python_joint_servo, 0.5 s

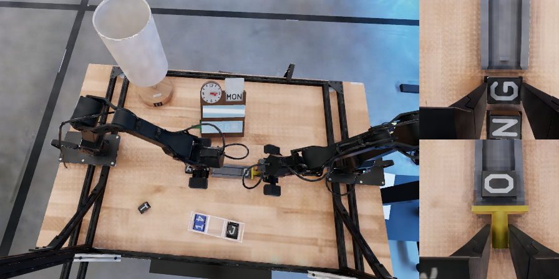R joints 11 91 30 1 6 10, -44 -146 17, 0 50 -86, 100 -1 0, 14. L joints -6 113 68 -28 -2 -6, -42 54 29, 0 -28 -96, -100 1 0, 31. Camera -241 29 905, 34 2 -94, 7 -100 0
right.servo_j([0.195, 1.592, 0.532, 0.016, 0.099, 0.176])
right.gripper.move(0.014)
left.servo_j([-0.100, 1.968, 1.194, -0.497, -0.031, -0.099])
left.gripper.move(0.031)

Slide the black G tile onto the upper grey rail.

right.gripper.move(0.000)
left.servo_j([-0.098, 2.013, 1.250, -0.508, -0.029, -0.097])
left.gripper.move(0.000)
